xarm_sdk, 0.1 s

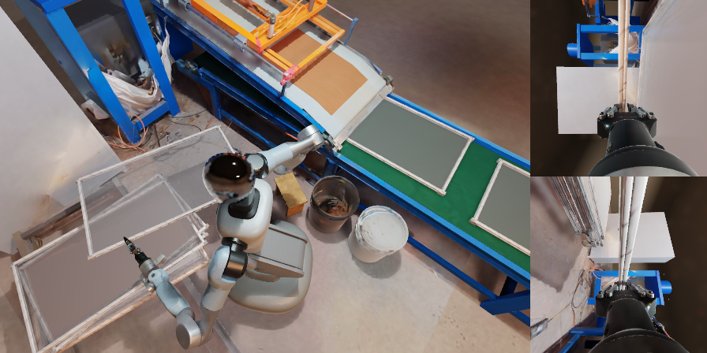R 197 -516 548, 99 -15 -3, 3 -1 100, 19. L 625 113 547, 84 -54 -3, -2 1 -100, 27. Camera -175 440 1947, 10 -51 -85, -98 -18 0
right.set_servo_cartesian([197.2, -515.5, 548.3, 91.6, -0.4, 81.6])
right.set_gripper_position(159)
left.set_servo_cartesian([625.0, 113.4, 547.2, -91.5, 0.0, -123.0])
left.set_gripper_position(220)

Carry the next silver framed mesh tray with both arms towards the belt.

right.set_servo_cartesian([144.1, -551.0, 555.6, 90.2, 0.1, 76.0])
right.set_gripper_position(0)
left.set_servo_cartesian([615.0, 44.7, 560.7, -90.3, 0.0, -127.0])
left.set_gripper_position(0)
